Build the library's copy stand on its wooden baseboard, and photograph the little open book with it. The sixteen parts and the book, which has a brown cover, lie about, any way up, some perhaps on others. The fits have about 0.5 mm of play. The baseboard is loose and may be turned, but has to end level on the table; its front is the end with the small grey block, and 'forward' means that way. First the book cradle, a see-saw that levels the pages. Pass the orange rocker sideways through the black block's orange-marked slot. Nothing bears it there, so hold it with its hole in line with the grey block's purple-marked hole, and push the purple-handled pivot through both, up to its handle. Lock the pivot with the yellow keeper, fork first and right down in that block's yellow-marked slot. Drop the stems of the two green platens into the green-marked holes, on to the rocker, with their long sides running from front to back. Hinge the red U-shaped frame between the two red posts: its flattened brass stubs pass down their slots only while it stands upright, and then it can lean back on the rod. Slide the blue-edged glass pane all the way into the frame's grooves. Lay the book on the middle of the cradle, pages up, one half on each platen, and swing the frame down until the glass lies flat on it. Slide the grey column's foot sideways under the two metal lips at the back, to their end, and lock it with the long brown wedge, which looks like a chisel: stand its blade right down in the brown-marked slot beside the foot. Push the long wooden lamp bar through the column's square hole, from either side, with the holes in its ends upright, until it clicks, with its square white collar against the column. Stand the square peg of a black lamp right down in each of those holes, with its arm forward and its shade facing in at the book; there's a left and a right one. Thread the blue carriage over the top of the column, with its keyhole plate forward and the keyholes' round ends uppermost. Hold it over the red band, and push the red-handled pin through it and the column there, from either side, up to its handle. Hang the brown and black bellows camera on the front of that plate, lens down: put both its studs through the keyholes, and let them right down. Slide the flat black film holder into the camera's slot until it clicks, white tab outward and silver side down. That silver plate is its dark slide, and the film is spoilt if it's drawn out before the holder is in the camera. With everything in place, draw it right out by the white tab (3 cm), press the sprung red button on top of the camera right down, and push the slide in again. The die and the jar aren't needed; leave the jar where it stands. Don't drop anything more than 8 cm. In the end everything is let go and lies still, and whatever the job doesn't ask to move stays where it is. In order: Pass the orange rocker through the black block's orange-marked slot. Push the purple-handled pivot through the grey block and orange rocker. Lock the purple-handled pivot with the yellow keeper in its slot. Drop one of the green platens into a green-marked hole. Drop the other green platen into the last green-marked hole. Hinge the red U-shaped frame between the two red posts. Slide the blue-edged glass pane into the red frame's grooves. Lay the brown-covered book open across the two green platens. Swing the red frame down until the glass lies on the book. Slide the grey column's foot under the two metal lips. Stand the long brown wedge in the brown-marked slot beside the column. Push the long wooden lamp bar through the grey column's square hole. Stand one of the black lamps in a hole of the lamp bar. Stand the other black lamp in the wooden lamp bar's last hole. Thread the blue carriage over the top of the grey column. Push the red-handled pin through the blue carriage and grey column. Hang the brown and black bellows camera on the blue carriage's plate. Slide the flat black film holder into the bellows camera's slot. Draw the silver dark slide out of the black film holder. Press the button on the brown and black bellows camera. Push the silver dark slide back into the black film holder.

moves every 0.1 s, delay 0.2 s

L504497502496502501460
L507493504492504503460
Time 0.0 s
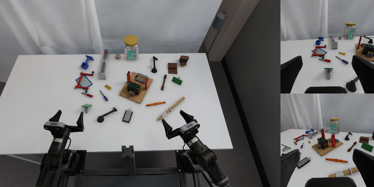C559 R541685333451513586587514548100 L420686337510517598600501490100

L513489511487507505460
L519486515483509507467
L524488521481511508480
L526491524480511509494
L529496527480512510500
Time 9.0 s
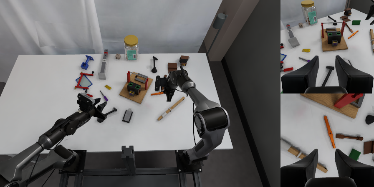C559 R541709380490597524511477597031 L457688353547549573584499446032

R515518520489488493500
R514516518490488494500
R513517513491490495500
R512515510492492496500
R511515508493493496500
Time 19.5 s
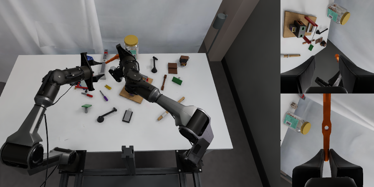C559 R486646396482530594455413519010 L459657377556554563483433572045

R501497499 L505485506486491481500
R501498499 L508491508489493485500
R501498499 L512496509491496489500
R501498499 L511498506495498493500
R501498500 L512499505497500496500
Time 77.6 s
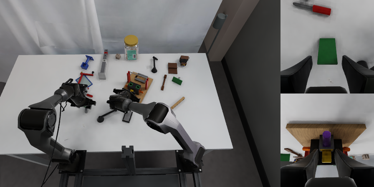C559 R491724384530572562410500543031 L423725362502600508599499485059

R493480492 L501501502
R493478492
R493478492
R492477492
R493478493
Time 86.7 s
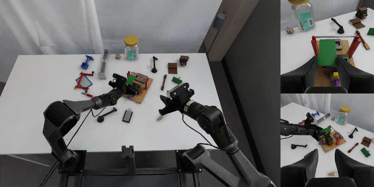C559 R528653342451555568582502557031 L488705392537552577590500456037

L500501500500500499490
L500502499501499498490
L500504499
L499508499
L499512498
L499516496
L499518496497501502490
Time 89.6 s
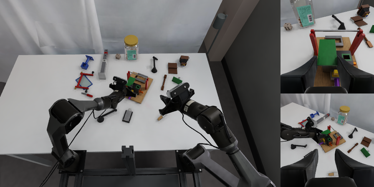C559 R528653343451555568582502557031 L488711392537551577590499457038

L502506499
L502506500
L501507500500500500490
L501508500
L501505499
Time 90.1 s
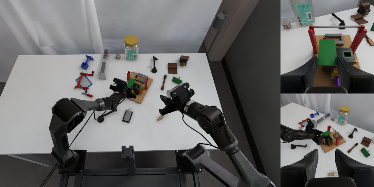C559 R528653343451555568582502557031 L488714392538551577590499457038

L501502499
hold
hold
hold
hold
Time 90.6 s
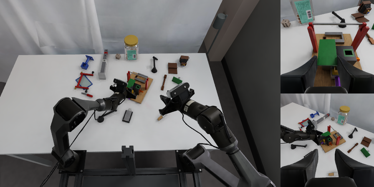C559 R528653343451555568582502557031 L488715392537551577590499457038

hold
hold
hold
hold
R506490497500500499540 L501500500500501500516
R511479495499500497540 L500500500500501500516
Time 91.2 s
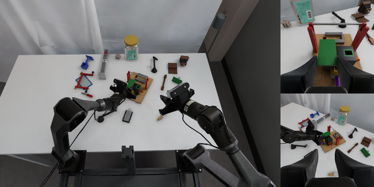C559 R528653343451555568582502557031 L488716392537551578590499457038

R514477495500496491540 L500500500500500500512
R515481495500492485522
R512497503500490480509 L496495496
R509508509499489477500 L493490491
R508516515499489477500 L489485483
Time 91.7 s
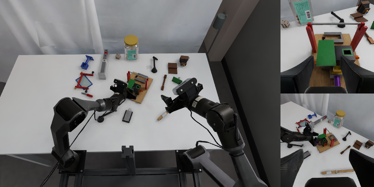C559 R533643342454556569580491560086 L488716392538551577590499456052

R508519518499488477500 L488480477500499499500
R509520518499489478500 L477485488496498501500
R508519516499489480500 L467491501493497502500
R507517513499491484500 L466496507491497503500
R507517512499492485500 L462501512490496503500
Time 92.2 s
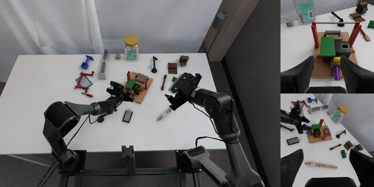C559 R536647348462567564563468571087 L483711386537553577590498457052

R507517513498492485500 L462502515490497504500
R508518514498492484500 L462501518489498504500
R507514509498495488500 L475496515493499502500
R507515509497495489500 L474496514493499502500
R508517511497494488500 L470497515492498502500
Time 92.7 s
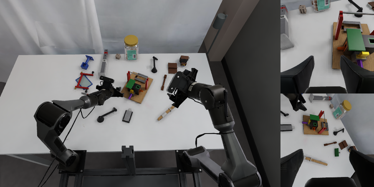C559 R539652353469572561547455576087 L466714391529566569593497463052

R509519513497493485500 L463498517490497503500
R507515509497495489500 L472498512493497502500
R508516510497495489500 L472500511493498502500
R509518512497494487500 L468502513491498503500
R511520514497493485500 L462502516489498503500
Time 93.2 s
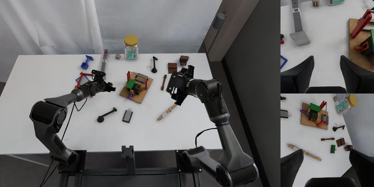C559 R541657357475577558533450580087 L454714396525574563595496468052

R509516511497495489500 L472501511492498502500
R509516512497495489500 L471501510492499502500
R510518513497494488500 L468501512490499503500
R512521516497493485500 L461501515489499503500
R509516512498495489500 L471501510492499503500
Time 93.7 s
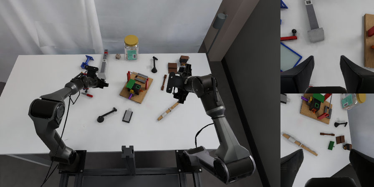C559 R544663361483582554518449584087 L442715401520581555596495472052

R510516512498496489500 L470501508492498503500
R511519513498495488500 L467501510491498503500
R512523515497494485500 L460501512489497503500
R513525516496493484500 L454502511488495503500
R513527515496493484500 L454502509488495504500
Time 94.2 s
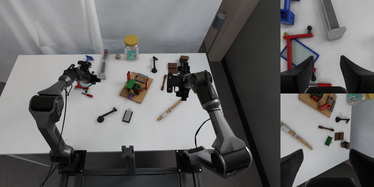C559 R548668367492585553503447585087 L429716406515588545597496475052

R512527514496492484500 L454502508488495504500
R508521509496494489500 L469500504491497502500
R509523510496494487500 L469502505491497502500
R511526513496492484500 L465504508490496503500
R511525512496493485500 L469504507491497502500
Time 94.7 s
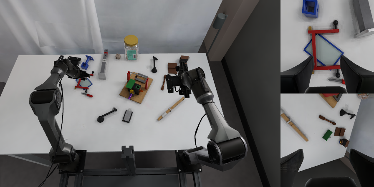C559 R553675373503586550485451586087 L412718410509594533598498481052

R511527514496491483500 L480508503494498501500
R512530516496490481500 L491511502497499500500
R511533519496487479500 L497507502
R511534520496486478500 L498502502
R508534520496485478500 L498497503
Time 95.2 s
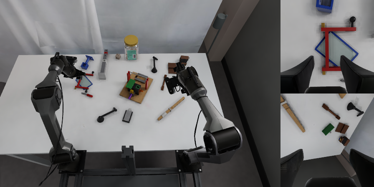C559 R558683379516586549465458584087 L404723412506597524599498484052

R507534519496485478500 L498496503
R505534519495484479500 L498496503
R504535519495484479500 L498495503
R501537519495483480500 L498496502
R499539519495483480500 L499497501
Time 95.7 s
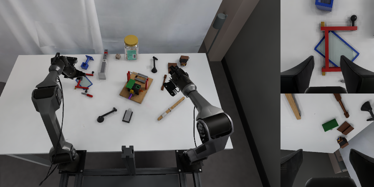C559 R561695388529581551439475575087 L404723412506597524599498484052

R499541520495485483500
R500543521496487486500
R500540518496490489500
R501537515497493493500
R502531511498496495500
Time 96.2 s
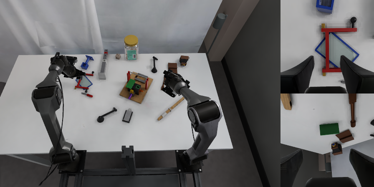C559 R561709398536576555420494560087 L404723413506597525599498484052

R503526509499498497500
R503521507
R503517506
R503514505499500498500
R502510503
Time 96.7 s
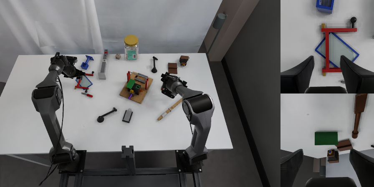C559 R561720403536575556417499555087 L404723413506597525599498484052

R503510503
R504510503
R505511503
R506511503
R505508502
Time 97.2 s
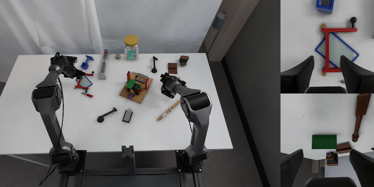C559 R561723405535575556416499554087 L404723413506597525599498484052

R504505500
R503504499
R502503499
R502504499
R502504499
R502503499
R502502499
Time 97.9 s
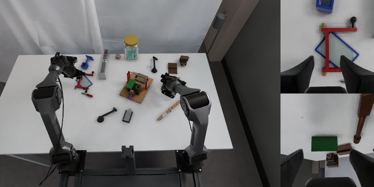C559 R562725405535575556416499554087 L404723413506597524599498484052

R502501499
R502501499
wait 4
R504506503
R506512506
R505511506
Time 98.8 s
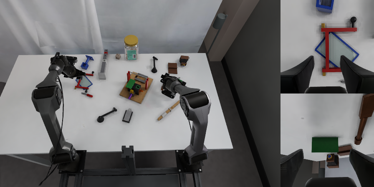C559 R562726405536575555416500555087 L404723413506597524599498484052

R503510508
R501508510
R500508510
R500506508
R499506508
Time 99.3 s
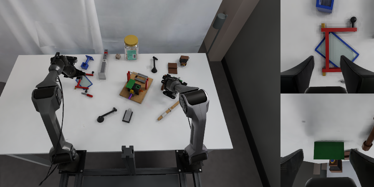C559 R566731407538575554417502556087 L404723413506597524599498484052

R499505508
R499505508
R499505508
R498504507
R497502506
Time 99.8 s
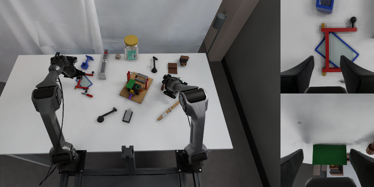C559 R567734409538575554417502556087 L404723413506597524599498484052

R496501504
R496500503
R496499503
R496499503
R496500503
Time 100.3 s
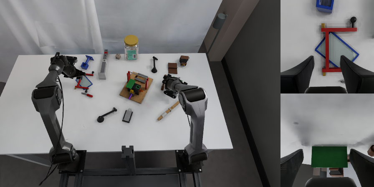C559 R568735410538575554417502556087 L404723413506597524599498484052

R497500502
R498500501
hold
hold
hold
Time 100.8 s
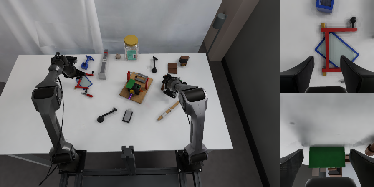C559 R567735411536575555416500555087 L404723413506597524599498484052

R500499500500501499460
R500499500500501499460
R500500500500500499460
R501500499500501499460
R501500499500501499460
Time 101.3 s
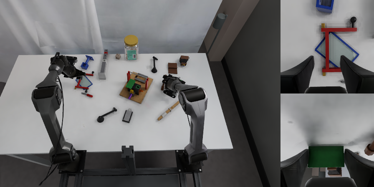C559 R566735411536575555416500555065 L404723413506597524599498484052

R501500499500501499460
hold
hold
hold
hold
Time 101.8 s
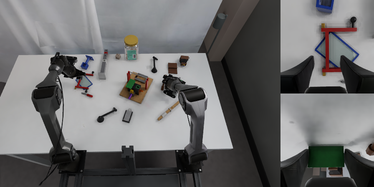C559 R567735411537575555417500556065 L404723413506597524599498484052

R500492500
R500484501
R500472500
R499461501
R495453488501504504490
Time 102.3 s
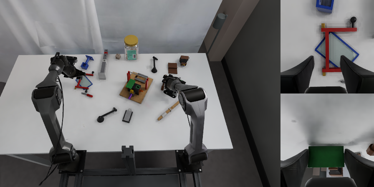C559 R567734411538575554417502556065 L404723413506597524599498484052

R492451476501508507490
R487452460499511511490
R484457449497512513490
R482466447496514516490
R481471449496515518490
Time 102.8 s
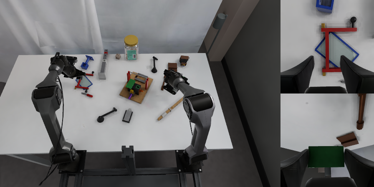C559 R564715404538577552422496563065 L404723413506597524599498484052

R480476456496516519490
R479479462496516520490
R478481468496516520490
R476480473496516520490
R473479478497516521490
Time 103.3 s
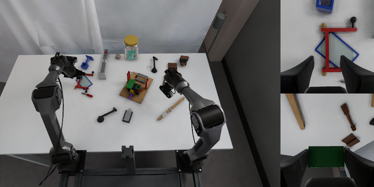C559 R557704386529587539440484579065 L404723413506597524599498484052

R471480480497516521490
R469482482496515522490
R468483484496515522490
R466486487496515522490
R465487489496515522490
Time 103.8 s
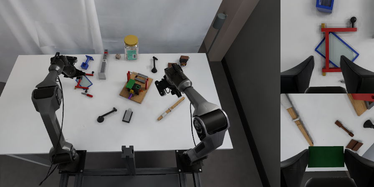C559 R546697377513595528465478591065 L404723413506597524599498484052

R465488493496515522490
R465489496496516522490
R465492501496516521490
R465495504496517521490
R463497508495517521490
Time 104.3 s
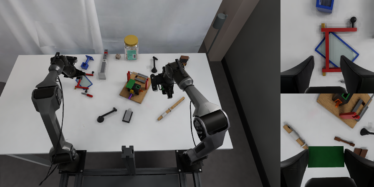C559 R534693374493597521491478597065 L404723413506597524599498484052

R460497511495516521490
R457499518496516521490
R456501523497516521490
R467500520499512516490
R468503522500511513490
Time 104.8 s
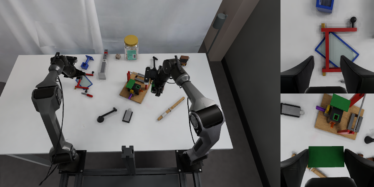C559 R520694377473595516518489598065 L404723413506597524599498484052

R466506525500510512490
R463508528500511513490
R472505521500508511490
R476505519501507510490
R479505518501506509490
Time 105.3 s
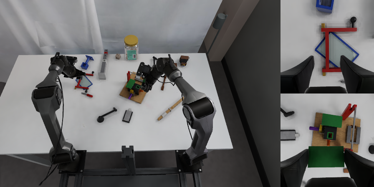C559 R508698384462591516532496595065 L404723413506597524599498484052

R479505518501506508490
R481504516501506507490
R484502514502505507490
R486500512502505506490
R490500510502503505490
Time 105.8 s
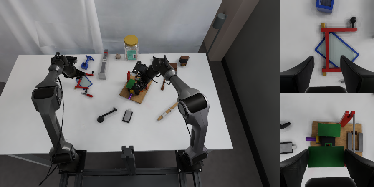C559 R501703389457589516538501592065 L404723413506597524599498484052

R492501508502503504490
R494501506503502504490
R495502506503502503490
R496503504502501503490
R496502503502501503490
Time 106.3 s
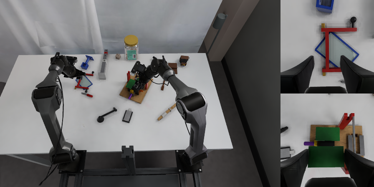C559 R499705391456588518541502591065 L404723413506597524599498484052

R496500503502501502490
R497499503502501502490
R497498503502501502490
R497498504502501502490
R498498503
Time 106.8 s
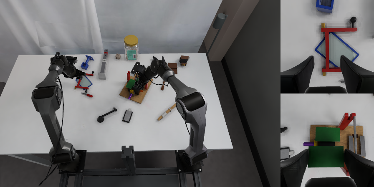C559 R499706391455588518541502591065 L404723413506597524599498484052

R498499501
hold
hold
hold
hold
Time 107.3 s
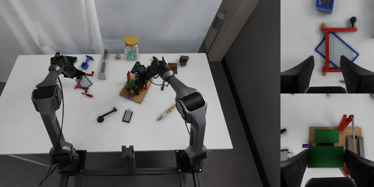C559 R498706392454587520541501591065 L404723413506597524599498484052

R501497502501501502490
R502496503503502503490
R502499503503502502490
R502501502
R502502502501501501490
R501503501
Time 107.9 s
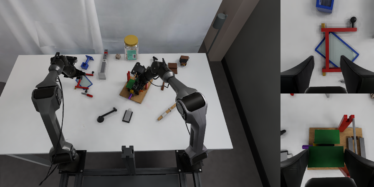C559 R498707392453586521542501591065 L404723413506597524599498484052

R501504501500500500490
R502504501
R502503500
R502503500
R502503500
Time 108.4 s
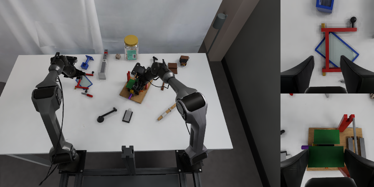C559 R498708392452585522542500591065 L404723413506597524599498484052

R502503501
R502503501
R502503500
R502503500
R501502500
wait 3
R500503500
R501506500
R501506500
R500507500
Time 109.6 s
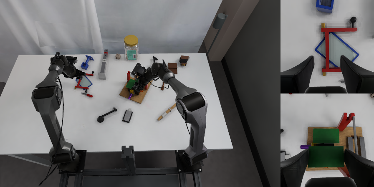C559 R498709392453585522542500591065 L404723413506597524599498484052

R500507500
R500508500
R500509500
R500509500
R500508500
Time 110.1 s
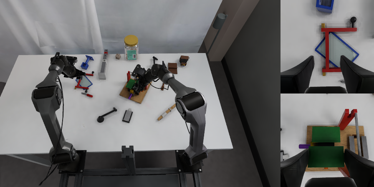C559 R498712392453585522542500591065 L404723413506597524599498484052

R500506500
R500506500
R500504500
R500502500
hold
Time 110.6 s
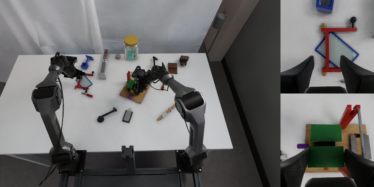C559 R498715392453585522542501591065 L404723413506597524599498484052

hold
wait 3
R500501500500500501515 L500508502500500501479
R500501500500500501515 L500516504501499501479
R500501500500500500512 L500522506501499501490
L501529507
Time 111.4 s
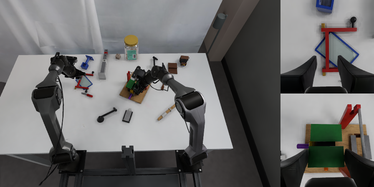C559 R498715392452585522542501591072 L404723413506597525599498484036

R503490500 L502532505
R506483499 L503530505
R509478498 L503522503
R511474496 L503515502
R510475496 L502509501
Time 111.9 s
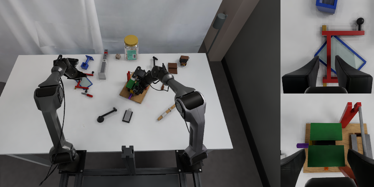C559 R499715392452585522543501590079 L403730416505597526599499485031

R506481497 L502507501
R504483498 L502507501
R503483498 L502507501
R503481499 L502507500
R503480499 L501505500
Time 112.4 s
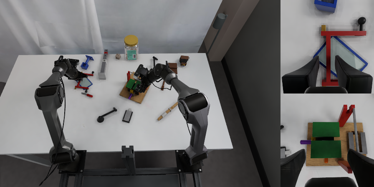C559 R502710391452585521543502590079 L404732416505597526599499485031

R503481499 L500503499
R504482499 L500502499
R503484500
R503486500
R502488500
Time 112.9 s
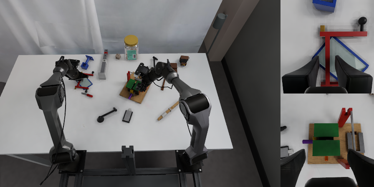C559 R502707390452585521543502590079 L404733416505597526599499485031

R502489500
R501490500
R501490500
R501491500
R501495500
